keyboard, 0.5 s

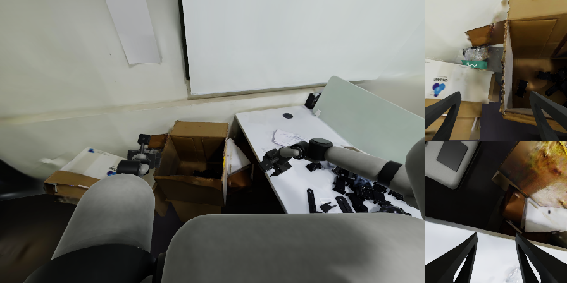R 244 586 395, -28 96 5, -49 -19 85, 51. L -316 553 458, -13 65 75, 98 19 0, 89. Base. Camera 702, -1 71 71, 100 2 0

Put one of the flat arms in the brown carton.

R> d65 f8 s31 i2 q16 l5
